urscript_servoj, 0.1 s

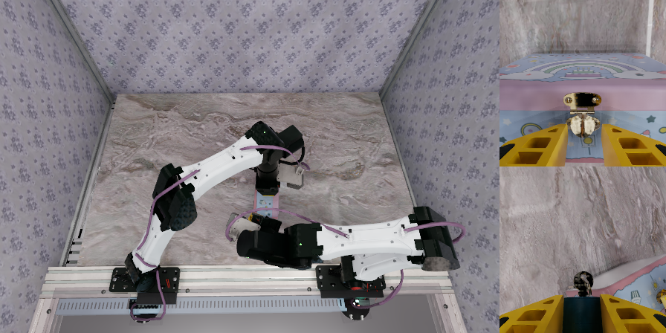R joints 87 72 50 -35 36 1, 114 -7 167, 61 41 -68, 79 -38 48, 24. L joints -55 125 121 -81 3 40, 242 -67 149, 0 -10 -99, -100 10 -1, 24. Camera -160 -1 958, 50 -1 -86, -1 -100 0
servoj([1.5230, 1.2591, 0.8748, -0.6033, 0.6322, 0.0235]) # right
rq_move(189) # right
servoj([-0.9675, 2.1769, 2.1192, -1.4154, 0.0566, 0.6909]) # left
rq_move(191) # left

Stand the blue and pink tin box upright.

rq_move(219) # right
servoj([-0.9605, 2.1927, 2.1081, -1.4052, 0.0609, 0.6893]) # left
rq_move(192) # left
